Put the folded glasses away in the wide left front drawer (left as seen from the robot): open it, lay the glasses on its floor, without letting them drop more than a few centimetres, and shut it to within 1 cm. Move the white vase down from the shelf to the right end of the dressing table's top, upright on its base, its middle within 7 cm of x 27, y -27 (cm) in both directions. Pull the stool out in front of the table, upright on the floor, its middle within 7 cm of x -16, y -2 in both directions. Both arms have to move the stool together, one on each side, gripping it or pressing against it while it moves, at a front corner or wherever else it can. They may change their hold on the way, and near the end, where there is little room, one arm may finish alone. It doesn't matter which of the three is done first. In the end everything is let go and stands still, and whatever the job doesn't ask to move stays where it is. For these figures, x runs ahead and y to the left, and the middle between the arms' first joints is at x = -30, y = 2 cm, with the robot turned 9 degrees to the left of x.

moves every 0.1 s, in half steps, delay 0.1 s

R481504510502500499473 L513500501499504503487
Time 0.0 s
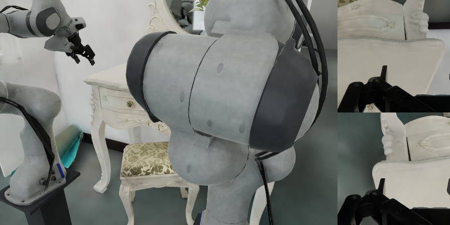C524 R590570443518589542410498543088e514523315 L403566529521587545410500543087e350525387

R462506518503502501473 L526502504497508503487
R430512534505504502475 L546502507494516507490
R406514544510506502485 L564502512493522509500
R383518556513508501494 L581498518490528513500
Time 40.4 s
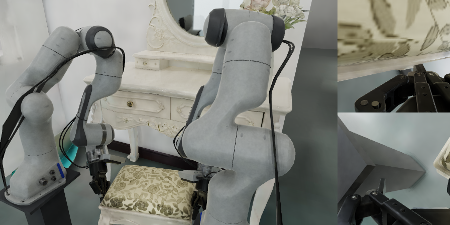C524 R528684400480578441467551579088e553518422 L432691436525566430469437429000e427532488

R456506493497484512500 L572476454478496490500
R456506493497484512500 L572476454478496490500
R456506493497484512500 L572476454478496490500
R456506493497484512500 L572476454478496490500
R456506493497484512500 L572476454478496490500
R456506493497484512500 L572476454478496490500
R456506493497484512500 L572476454478496490500
R471506497496486510500 L554476464481498491500
R485504500498486510500 L539476475486498493500
R505502507499490507500 L514478487490498496500
R525500513500494504500 L490478502495498498500
R546496522501498502500 L478466520497500499500
R563494532503502501500 L468454537500500500500
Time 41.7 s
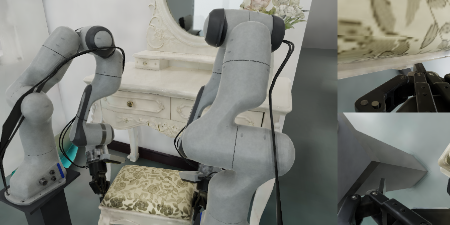C524 R530684399481577440466552578088e553517421 L431690436525566430469437429000e426531487

R563486552512502497500 L478430546
R554480566521500493500 L491410551
R543472577529498492500 L504396550494498500540
R538468584535496490500 L508390551494498500540
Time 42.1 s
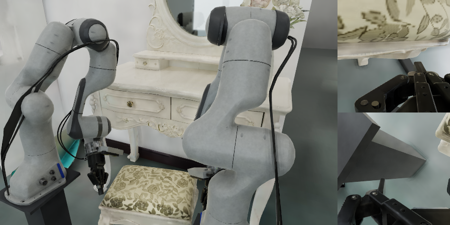C524 R539682405482581443470550581088e554515418 L429684445525568431468439428001e420523485

R534468581537496489500 L507392547494498500540
R532468576538496486500 L505396543494498500540
R525474565534498488500 L501410534494498500540
R520478557528498488500 L498422527494498502540
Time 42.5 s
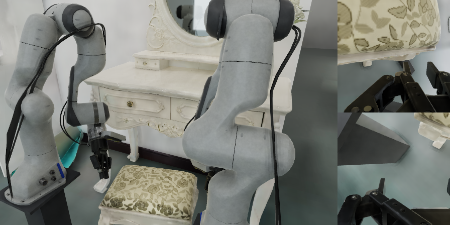C524 R544678415487589456472539587088e551509410 L431671455526568431467439428035e409512477

R513486540520498491500 L493446509493498503540
R505492528514498496500 L490466498493500503539
R501498519510500498500 L486480488493500505530
R501502517508500499500 L486488487492500506520
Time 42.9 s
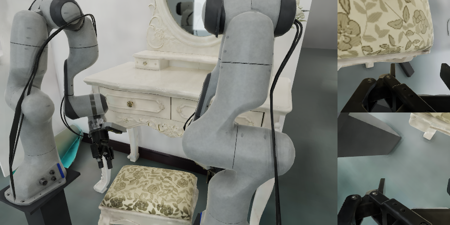C524 R546675419491592462472534590088e549506405 L432664459527568432467440427071e402506472

R501502517508500499500 L487490486492500506512
R501504517508500499500 L488490488493500505500
R499502513506500500500 L492492492494500502500
R499502509 L494494496
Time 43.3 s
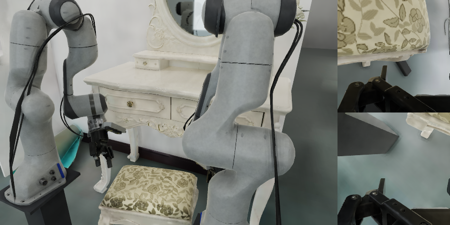C524 R546675421491593465473532591088e549506405 L431663457526567430468438428087e402506471

R498502505 L497496499
hold
hold
hold
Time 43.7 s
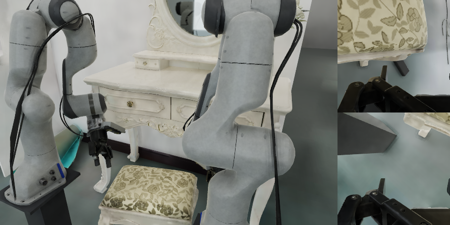C524 R546676421491594466473531591088e549506405 L431663457526566430469437429087e401506471

hold
hold
hold
hold
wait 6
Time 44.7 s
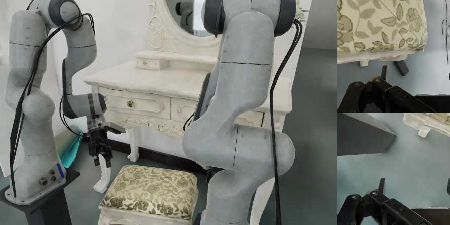C524 R546676421491594466473531591088e549506405 L431663457526566430469437429087e401506471

hold
hold
hold
hold
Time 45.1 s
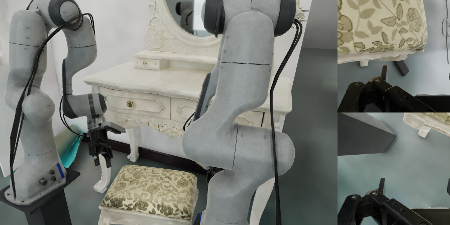C524 R546676421491594466473531591088e549506405 L431663457526566430469437429087e401506471

done
